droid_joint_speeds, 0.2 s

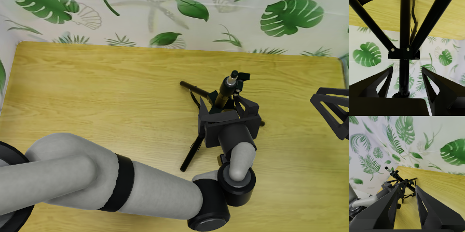R joints -19 123 -42 -115 110 -6 -65, 386 -368 303, 62 74 -26, 54 -64 -55, 37. L joints -82 -26 -111 -81 -62 46 -91, 413 -210 207, 88 18 -43, -20 98 1, 70. Camera 227 -123 696, 30 1 -95, 2 -100 -1

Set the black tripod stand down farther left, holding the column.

[0.00, 0.00, 0.00, 0.00, 0.00, 0.00, 0.00, 0.58, 0.11, -0.20, -0.06, 0.33, 0.12, 0.02, -0.09, 0.22]
